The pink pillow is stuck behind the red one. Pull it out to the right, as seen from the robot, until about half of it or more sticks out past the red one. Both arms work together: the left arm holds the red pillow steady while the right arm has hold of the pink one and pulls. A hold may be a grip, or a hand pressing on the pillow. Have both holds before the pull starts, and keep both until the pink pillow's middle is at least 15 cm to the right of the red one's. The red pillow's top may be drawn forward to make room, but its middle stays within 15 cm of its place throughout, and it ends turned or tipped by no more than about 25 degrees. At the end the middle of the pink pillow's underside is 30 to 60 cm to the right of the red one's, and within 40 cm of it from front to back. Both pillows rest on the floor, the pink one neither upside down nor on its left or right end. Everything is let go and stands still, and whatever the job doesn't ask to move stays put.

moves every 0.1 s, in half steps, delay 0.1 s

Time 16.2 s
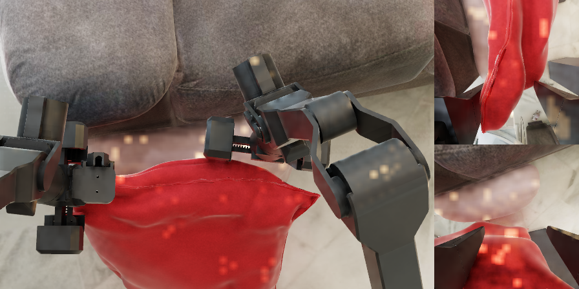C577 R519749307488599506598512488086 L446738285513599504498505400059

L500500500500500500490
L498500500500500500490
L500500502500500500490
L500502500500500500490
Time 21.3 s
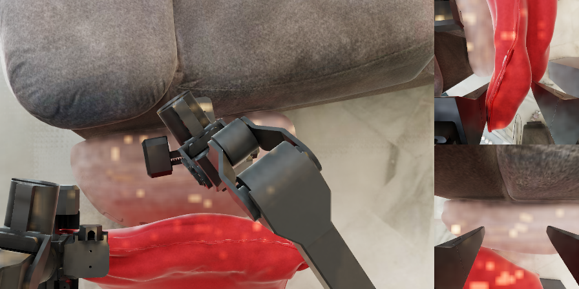C577 R490768316479591536597514521086 L446733264512598518498519402050

R486512497
R486510497
R480512498
R474516497502500498500
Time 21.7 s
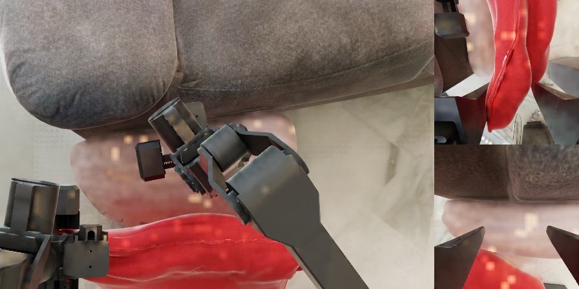C577 R488770316479590538597514520086 L446733264513598518498519402050

R475518495504500499500
R476516497
R476514499
R478516497
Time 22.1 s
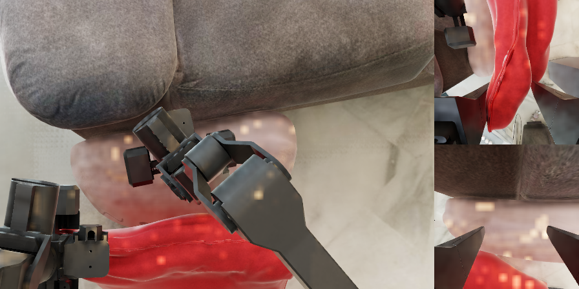C577 R482773315479590540597513521086 L446733264513598518498519402050

R484510497502502500500
R486510497
R488510497
R485508501
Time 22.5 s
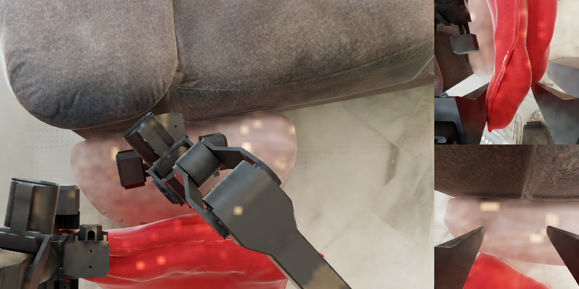C577 R479776314480589541597513520086 L446733264513598518498519402050

R486508497
R486508499
R488508497
R490506498
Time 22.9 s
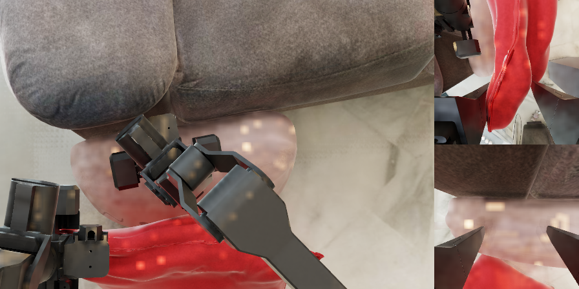C577 R476777314480589541597513520086 L446733264513598518498519402050

R492506498
R492506498
R492504500
R492504498
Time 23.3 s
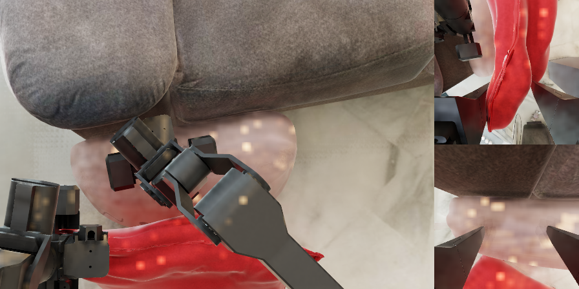C577 R475778314480589541597513520086 L446733264512598518498519402050

R492506498
R492504498
R492504498
R492506498
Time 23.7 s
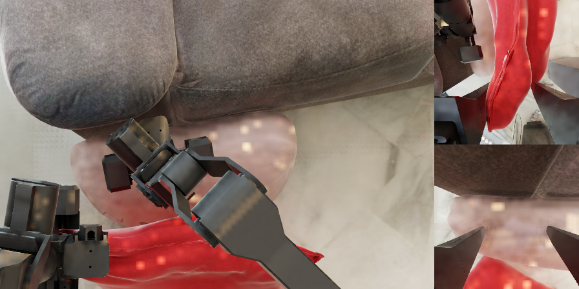C577 R473779314480589541597512520086 L446733264512598518498519402050

R494506499
R492506498
R492504498
R496502499
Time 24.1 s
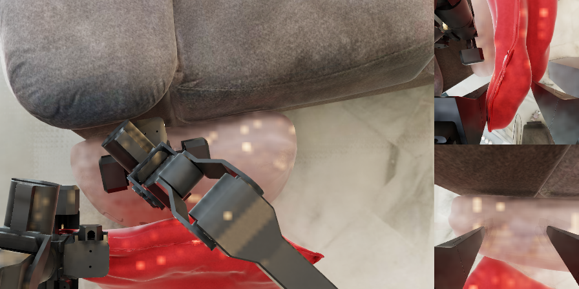C577 R471780314480589541597512520086 L446733264512598518498519402050

hold
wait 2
R502504498
hold
hold
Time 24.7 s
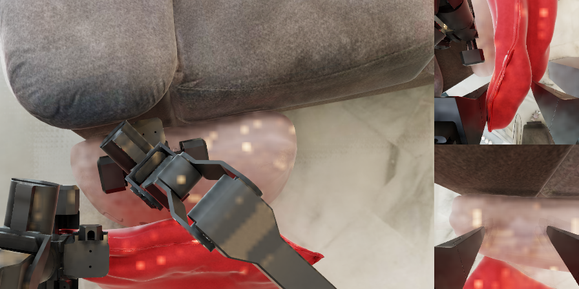C577 R471780313480589541597512520086 L446733264512598518498519402050

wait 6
R498502500
R496506499
R496508499
R498508500
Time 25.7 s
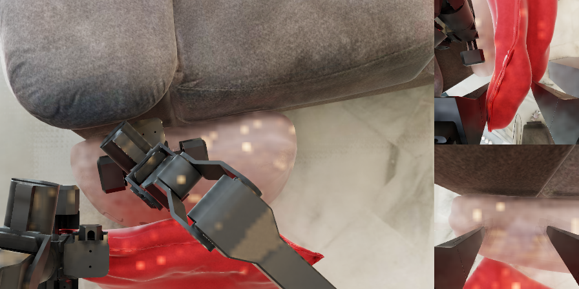C577 R471781314480589541597512520086 L446733264512598518498519402050

R498510498
R496508499
R498508500
R498508500
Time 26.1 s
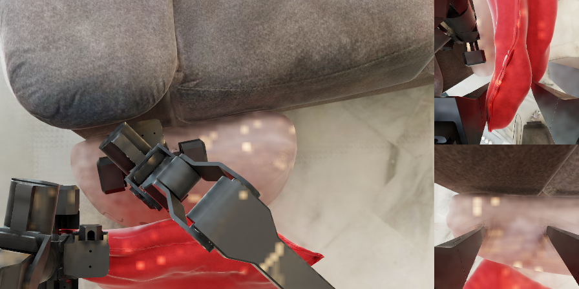C577 R471783314480589541597512520086 L446733264512598518498519402050

R500510500
R500508500
R500508500
R500508498
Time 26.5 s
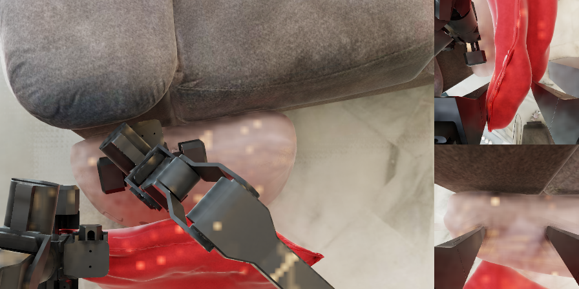C577 R470784314480589541597512520086 L446733264512598518498519402050

R500500500
R500500500
hold
hold
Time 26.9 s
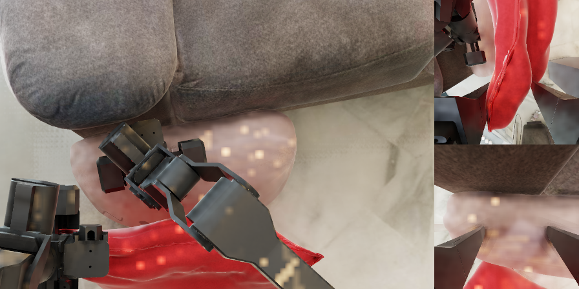C577 R470784314480589541597512520086 L446733264512598518498519402050

R501504494
R502508492
R502508492
R504510489
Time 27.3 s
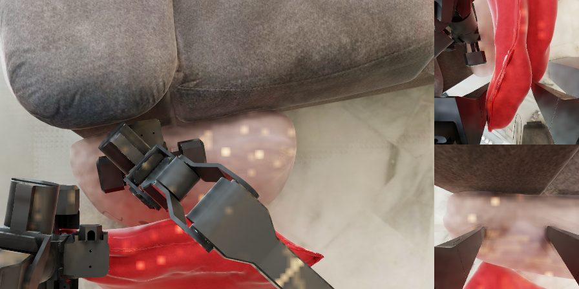C577 R470784314480589542597512520086 L446733264512598518498519402050

R503510488
R504512489
R505512487
R504510489
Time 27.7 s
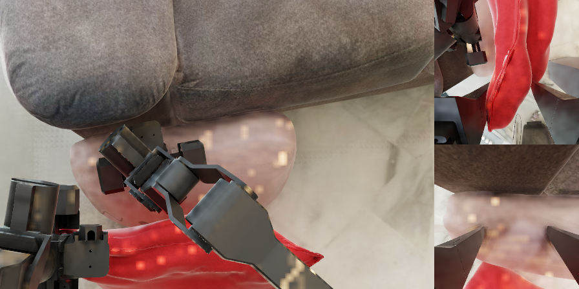C577 R470784314480588543597512520086 L446733264512598518498519402050

R504508491
R504508491
R504508493
R502508490
R504508491
R504510491
R504510491
R504508491
R506508491
R504508493
R504510491
R504508493
R504508491
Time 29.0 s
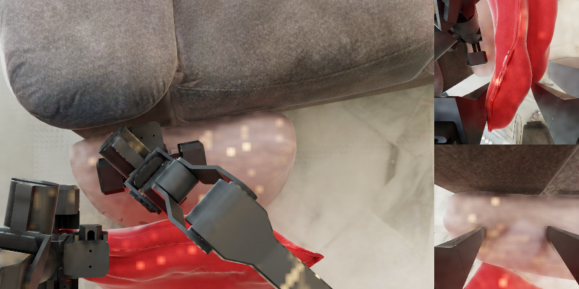C577 R470784314480588543597512520086 L446733264512598518498519402050

R504508491
R504508491
R504508491
R504510489
R504508491
R516508491
R528510494
R534514495
R535514497
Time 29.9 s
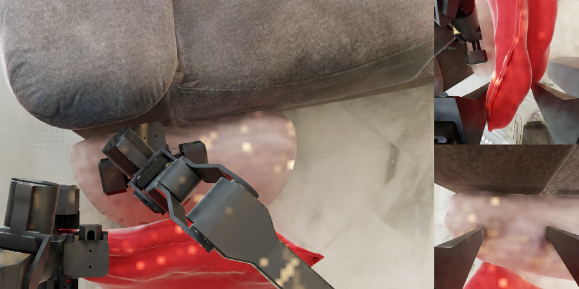C577 R471784314477587543597515521086 L446733264512598518498519402050

R540514496495500497500
R542514497493500496500
R542514497493502496500
R544514497493502494500
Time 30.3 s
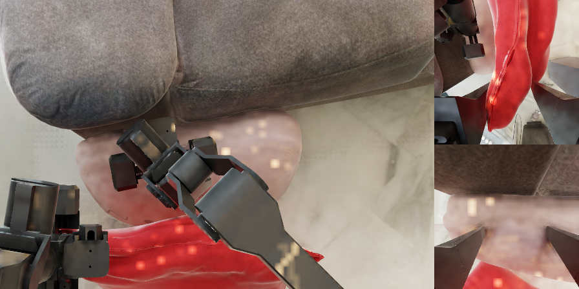C577 R476784316477588541596516521086 L446733264512598518498519402050

R544516495493500494500
R544516495493500494500
R536514493493502496500
R536512493493502496500
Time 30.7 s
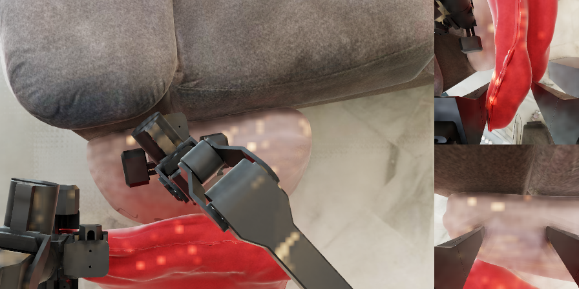C577 R481785317477589539596516521086 L446733264512598518498519402050

R540512496495500495500
R546514494493500494500
R544514493493502496500
R544512493493502496500
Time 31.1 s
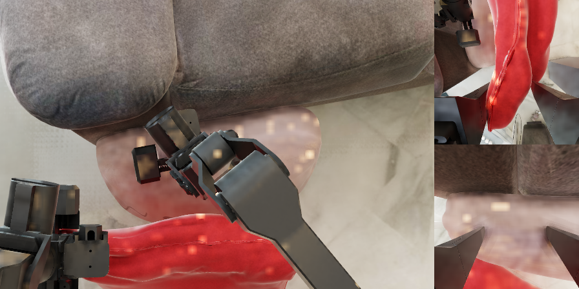C577 R485785318477590538597516521086 L446733264512598518498519402050

R546514494493500494500
R544512495493500494500
R541512492493502496500
R541512492493502496500
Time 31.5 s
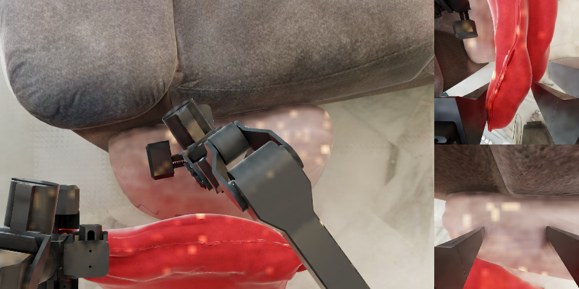C577 R492785319478591535597516520086 L446733264512598518498519402050

R543512491493502494500
R540510494493500496500
R543512491491500496500
R543512491493502496500
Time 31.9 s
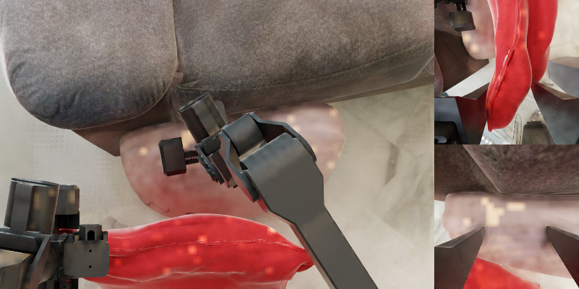C577 R498785321478592533597516520086 L446733264512598518498519402050

R543514491493502496500
R542512493493502496500
R536510493493502496500
R537510491495500497500
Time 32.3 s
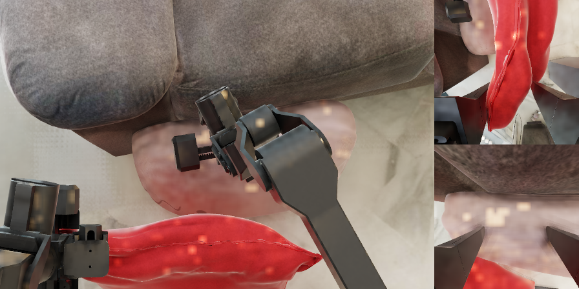C577 R503785322479593531597516519086 L446733264512598518498519402050

R539512490495500497500
R542510493495502497500
R542510493495502495500
R541512490495500497500
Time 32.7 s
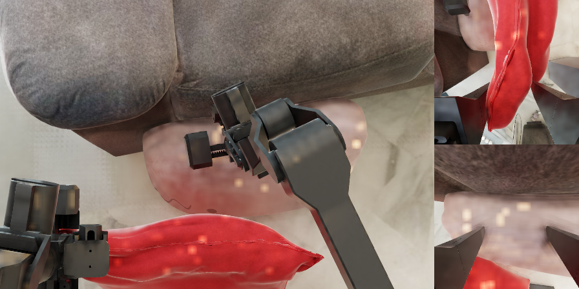C577 R509785323479593530597516519086 L446733264512598518498519402050

R541510492495502497500
R541510490495502497500
R537510491495502497500
R537512489495500497500
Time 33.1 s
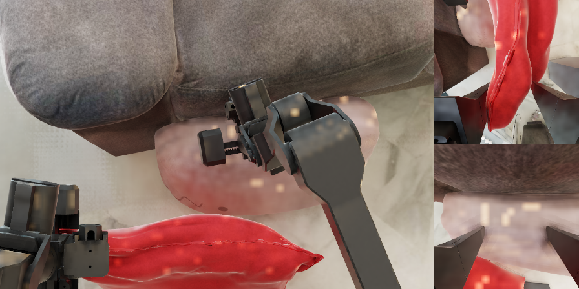C577 R515785323479593529597516519086 L446733264512598518498519402050

R539510492
R541510492
R541512490
R539510492
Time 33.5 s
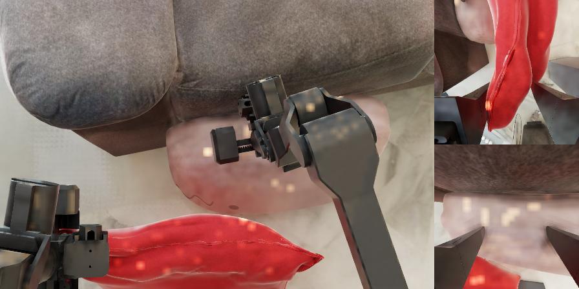C577 R520786325479593529597516519086 L446733264512598518498519402050

R539510492
R539510490
R535510489
R537510491
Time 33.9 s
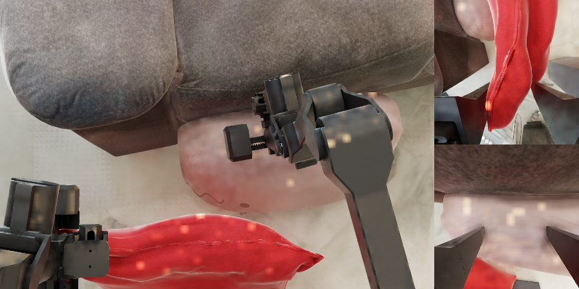C577 R526786326479593529597516519086 L446733264512598518498519402050

R535512491
R538510494
R539510492
R539510492
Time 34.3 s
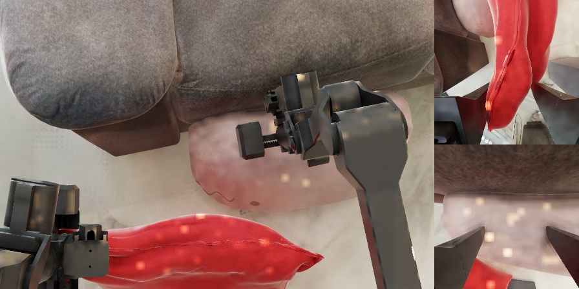C577 R532786327479593529597516519086 L446733264512598518498519402050

R539508490
R539508490
R534510487
R533510491
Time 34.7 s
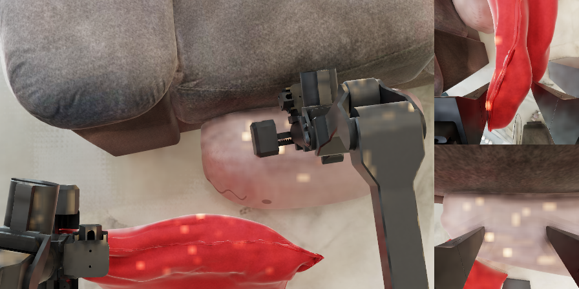C577 R538786327479593529597515519086 L446733264512598518498519402050

R534510493
R536508493
R537510491
R535510491
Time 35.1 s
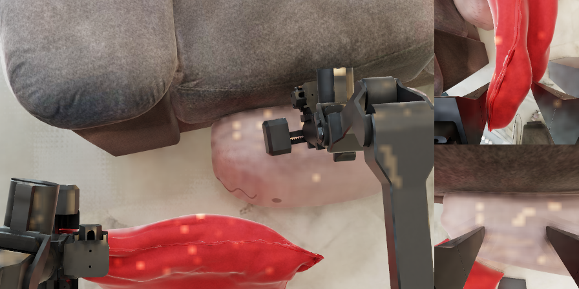C577 R543786328479594529597516519085 L446733264512598518498519402050

R537510491
R536510493
R532510493
R531510490
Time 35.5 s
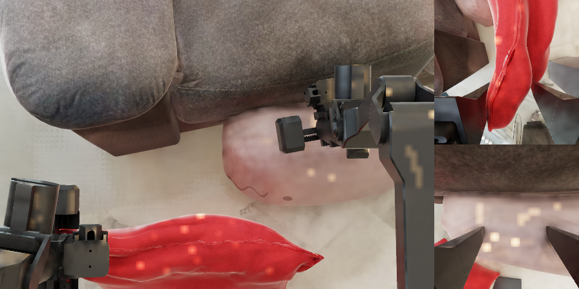C577 R549786329479594529597516519085 L446733264512598518498519402050

R533508491
R536508493
R535510491
R534508493
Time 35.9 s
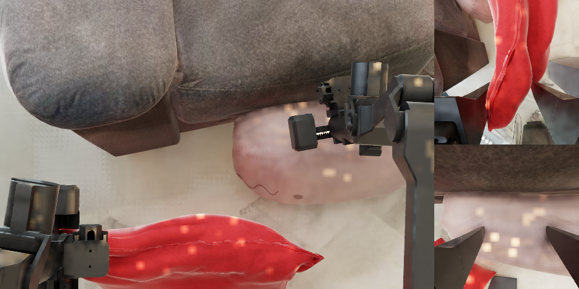C577 R554786330479594529597516519085 L446733264512598518498519402050

R534508493
R536506495
R530508492
R529510490
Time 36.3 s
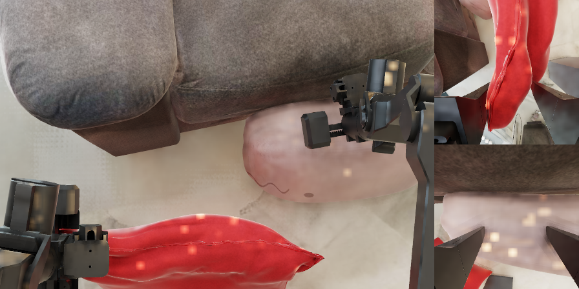C577 R559786331479594528597516519085 L446733264512598518498519402050

R526508491
R524508493
R522508490
R520508492
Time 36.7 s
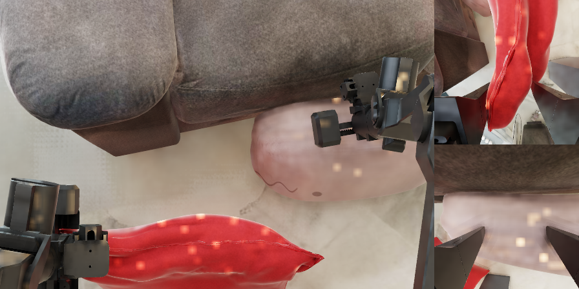C577 R564786332479594528597516519085 L446733264512598518498519402050

R518508492
R516508491
R515508489
R515508489
